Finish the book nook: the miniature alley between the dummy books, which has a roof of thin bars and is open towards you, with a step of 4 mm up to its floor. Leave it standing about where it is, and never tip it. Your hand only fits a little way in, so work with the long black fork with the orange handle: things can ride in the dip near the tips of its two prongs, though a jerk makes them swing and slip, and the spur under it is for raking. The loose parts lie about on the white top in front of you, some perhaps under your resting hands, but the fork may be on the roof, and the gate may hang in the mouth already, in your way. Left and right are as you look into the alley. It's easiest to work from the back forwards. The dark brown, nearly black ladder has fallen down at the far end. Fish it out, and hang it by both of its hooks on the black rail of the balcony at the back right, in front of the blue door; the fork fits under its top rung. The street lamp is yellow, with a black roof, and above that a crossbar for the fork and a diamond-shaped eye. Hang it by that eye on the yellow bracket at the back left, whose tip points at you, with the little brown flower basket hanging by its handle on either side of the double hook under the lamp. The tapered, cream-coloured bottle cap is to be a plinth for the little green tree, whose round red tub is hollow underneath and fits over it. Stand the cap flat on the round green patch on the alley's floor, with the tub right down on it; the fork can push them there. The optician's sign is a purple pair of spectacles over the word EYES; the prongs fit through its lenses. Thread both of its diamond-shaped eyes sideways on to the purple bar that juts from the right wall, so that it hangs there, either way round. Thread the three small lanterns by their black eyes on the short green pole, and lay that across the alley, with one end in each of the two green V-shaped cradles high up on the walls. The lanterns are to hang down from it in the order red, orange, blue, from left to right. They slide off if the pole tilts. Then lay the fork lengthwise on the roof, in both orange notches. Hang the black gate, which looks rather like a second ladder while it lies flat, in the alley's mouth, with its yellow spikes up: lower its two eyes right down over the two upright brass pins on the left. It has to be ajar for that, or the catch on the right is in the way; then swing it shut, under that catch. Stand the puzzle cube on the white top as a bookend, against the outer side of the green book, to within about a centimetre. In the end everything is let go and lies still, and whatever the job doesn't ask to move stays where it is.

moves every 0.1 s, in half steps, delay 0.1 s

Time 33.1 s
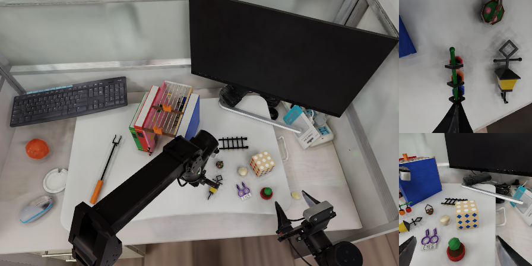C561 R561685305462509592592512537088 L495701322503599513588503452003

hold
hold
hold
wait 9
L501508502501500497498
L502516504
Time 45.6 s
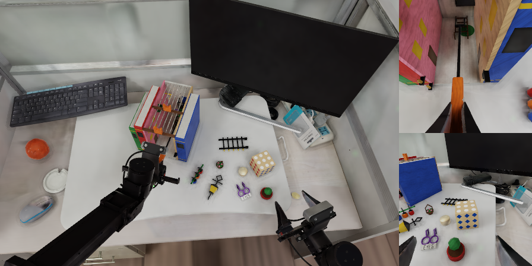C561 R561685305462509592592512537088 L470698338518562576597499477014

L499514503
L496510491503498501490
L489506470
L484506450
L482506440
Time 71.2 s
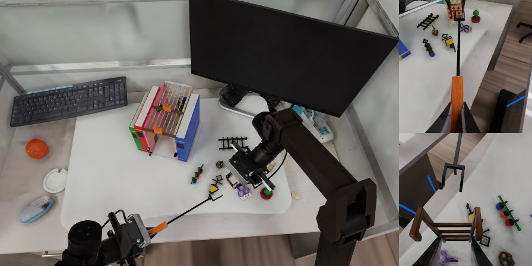C561 R523691314437566459444498583033 L470684280570554546554501416014

R473504477495508507490
R471492487504500504490
R486490498504502504490
R496492506504502503490
R496492506
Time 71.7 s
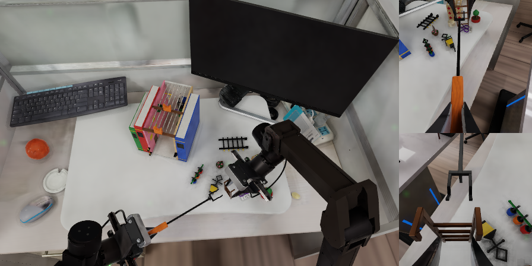C561 R520694310433561458449503586033 L470684280570554546554501416014

R496492506
R497494504
R497494504
R497494504
R499496503
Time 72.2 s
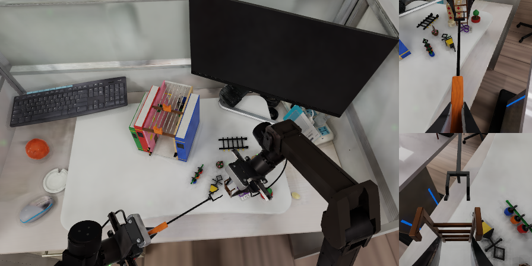C561 R520693310432561459449501586033 L470684280570554546554501416014

hold
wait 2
R491498495
R482496491498502501490
R475496486
R474496484
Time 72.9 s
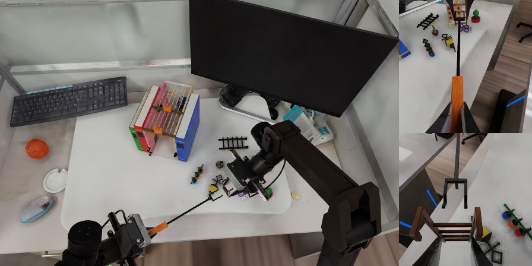C561 R517692309431560459449501586033 L470684280570554546554501416014

R478502486
R479508490
R488514493
R495516494
R498510496
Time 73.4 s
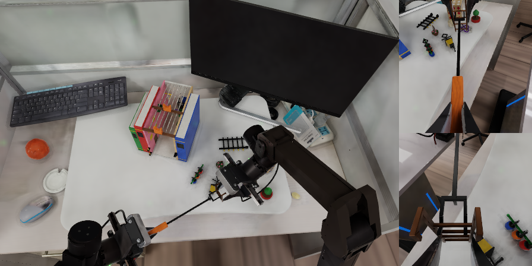C561 R514694307431560459450501586033 L470684280570554546554501416014

R499504498
R499502498500498500522
R499502498500498500522
R499502498500500500516
hold
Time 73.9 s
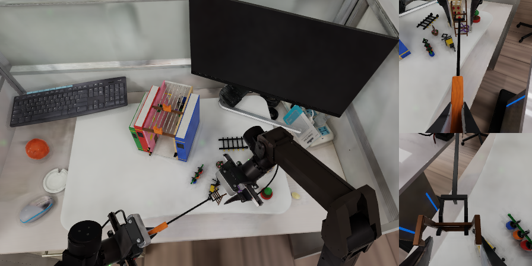C561 R513694307431560459450501586053 L470684280570554546554501416014

hold
hold
hold
R517498507500498500500
R534496514502496499500
R548498530491514491492
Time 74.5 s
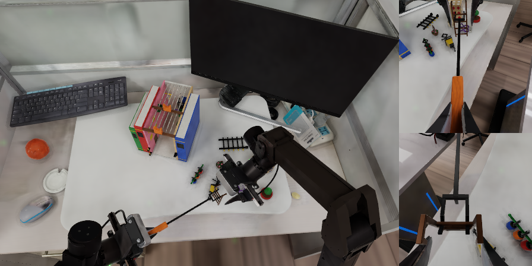C561 R516693308431560459449500586054 L470684280570554546554501416014

R553502536482530482492
R531508531473546473495 L495498498497496499490
R508512521469556469500 L490496498497490499490
R493510512469560469500 L479494497496478500490
R492510515472560469500 L469496500496466500490
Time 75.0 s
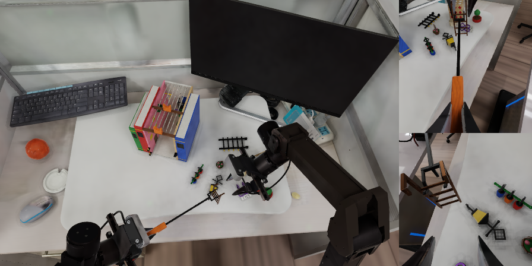C561 R521693313429564469477521595047 L469683279569554548557500418014

R494512514472558469500 L460500504496454500490
R493512512474556470500 L453506508495446498490
R493510512474556470500 L453512512496444497490
R495510513474556470500 L456512515497446499490
R497512513476556469500 L462512519499446498490
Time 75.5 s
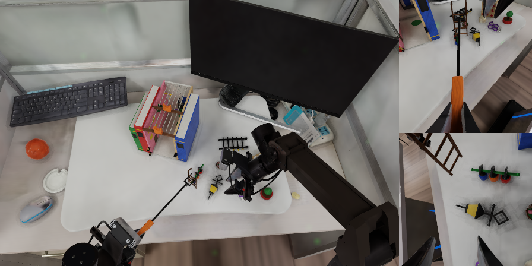C561 R518695314435574483524542588047 L462683280551554566580499440014

R497512513477556471500 L464510522501446497490
R495510513477556471500 L468516529504446498490
R497510513477556471500 L471520532504448498490
R495508513477556471500 L486520540504462500490
R499512512476556469500 L499514547507476501490
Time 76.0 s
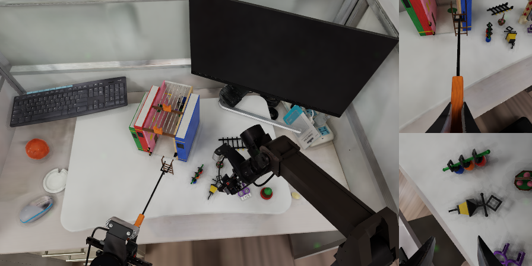C561 R516696315446584492564547560047 L458688284526555579595499469014

R499514512476556469500 L502512541505488502490
R499512512476556469500 L501512533504494503490
R498512510476556469500 L498504519
R500512509476556469500 L498498510
R502512508475556468500 L496496504
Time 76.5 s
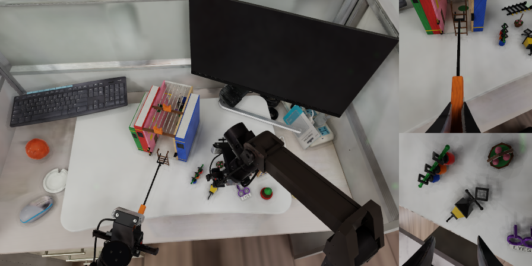C561 R514698316464593492592537515047 L458692291520555581597501476014

R502510508475556468500 L496496504
R502510508476554469500 L496496504
R502510508478552469500 L496496504
R503510505477556467500 L502494517
R504510503473560464500 L510494529504500500490
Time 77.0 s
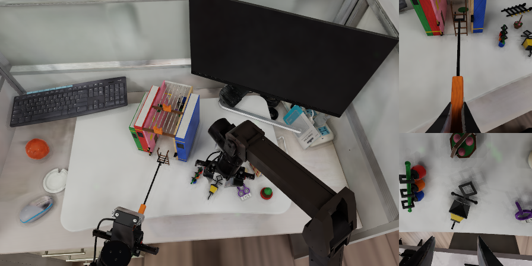C561 R512699317477596485595518475047 L458692291519555581597501476014

R503510505480544472500 L521492552505502497490
R500510509488524481500 L532488569506504495490
R503508510498510487500 L535488581504502496490
R505506506501504493500 L538484586506502495490
R510504506504500494500 L534488588505502497490
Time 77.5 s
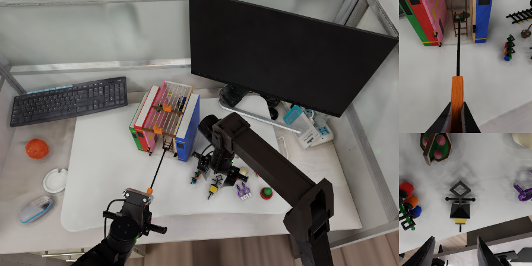C561 R510700318485596477587502452047 L463693307518555581597502477014

R510504506504500494500 L534490586505502497490
R510504506504500494500 L532492582
R510504506504500494500 L529492577
R507504505 L526492570503502496490
R504502503 L523492565
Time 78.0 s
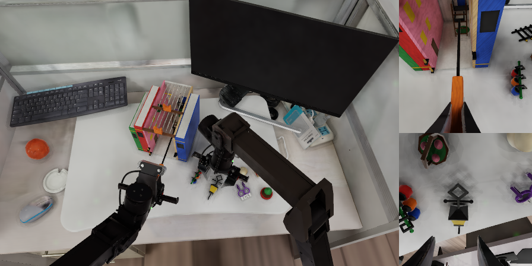C561 R511700318487597478588501452047 L469694324518555582597502477014

L518494549501500497490
L514494538
L508494521
L504494509
L504494503
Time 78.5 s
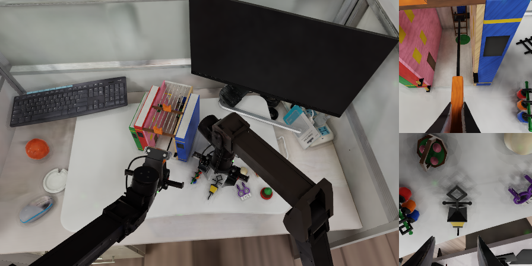C561 R511701319488597479588501452047 L472694333517555582598502478014

L504494503
L504492503
L504494503
L503494501
hold
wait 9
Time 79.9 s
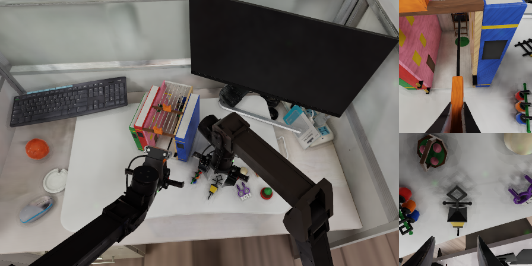C561 R511701319488597479588501452047 L472693333518554582597501477014

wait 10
R498514501 L500500504
R496528502 L503500510
R495544503501502502500 L504502512
R491552504 L504504512
R494544501 L504502512
R496536497501502502500 L503502514
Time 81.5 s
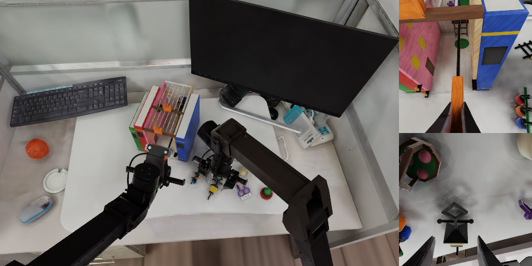C561 R511709319488597479587500451047 L473693335518554582597501477014

R498520496 L503502514
R496506502 L503502514
R496498502501500502466 L502498508
R498498501501500502466 L500498504
R497498499501500502479 L501504502
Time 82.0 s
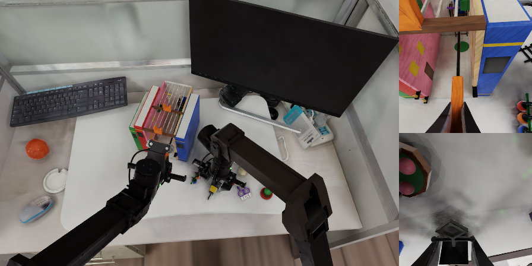C561 R511712318488597479587500450026 L474692338518554582597501478014

R497498499501500502488 L501510502496500502490
R498498501501500502488 L500516500
R498498501500500500488 L500518500495500503490
R501480497 L498516496
R503460496 L496514493
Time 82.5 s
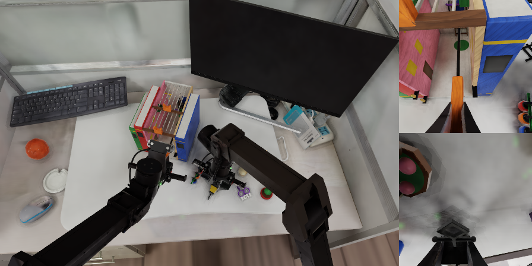C561 R511712318488597479587500450026 L474694338518556581597501477014

R508442498515490499490 L496512491
R513432503531482500490 L496510488
R514450506548474498490 L496504488
R515476513557470499490 L496502487
R514492515560468499490 L497502484
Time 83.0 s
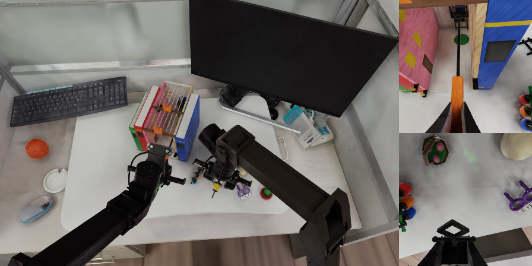C561 R513701317489599497592509461026 L473695336518557580597502477014

R515490517560468499490 L497502484
R516486519562468499490 L490502471
R514484520562468499490 L483502457
R512482521562468499490 L469502424
R512480521562470499490 L458506396
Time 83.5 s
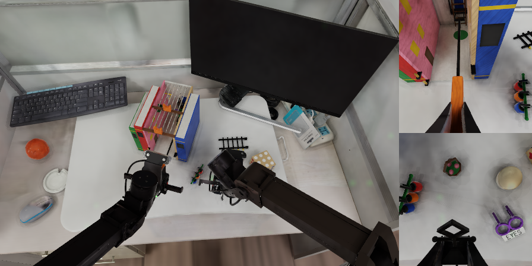C561 R519699317485590540598518496026 L470694326519556581597501476014

R512476521563470500490 L451504382501496502490
R511474522564468499490 L446500382503496501490
R510472520564470499490 L441502389502496504490
R510470520562470499490 L439506394500494504490
R508462521564470499490 L457504421502496504490
